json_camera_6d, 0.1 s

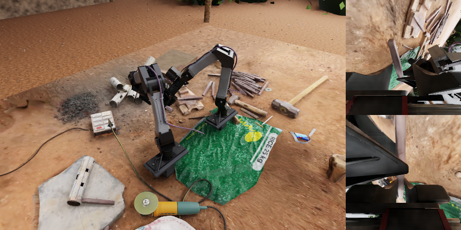R -51 -53 1321, -65 72 24, 55 23 80, 18. L -94 -99 1361, 50 25 83, 56 -83 -9, 61. Camera 966, 0 -79 -61
{"right": {"position": [-0.051, -0.053, 1.321], "rotation": [-0.523, -0.649, 0.553, 0.554, 0.235, 0.799], "gripper": 0.018}, "left": {"position": [-0.094, -0.099, 1.361], "rotation": [-0.662, -0.502, 0.556, 0.556, -0.827, -0.085], "gripper": 0.061}}

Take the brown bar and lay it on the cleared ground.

{"right": {"position": [-0.055, -0.058, 1.317], "rotation": [-0.524, -0.652, 0.548, 0.542, 0.241, 0.805], "gripper": 0.000}, "left": {"position": [-0.092, -0.081, 1.364], "rotation": [-0.664, -0.462, 0.588, 0.538, -0.841, -0.053], "gripper": 0.060}}
